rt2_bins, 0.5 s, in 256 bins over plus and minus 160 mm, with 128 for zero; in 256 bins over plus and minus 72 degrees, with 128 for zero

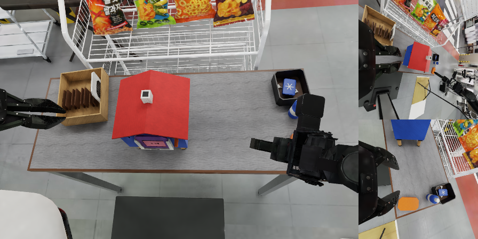R 335 -363 107, 35 12 -93, -18 -97 -19, 77. L 386 177 284, 16 -68 -71, -97 -23 0, 18. Camera 135 -192 839, 37 11 -92, 0 -99 -12

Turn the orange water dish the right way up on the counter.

0 132 55 99 112 129 116 43 128 128 128 128 128 128 202
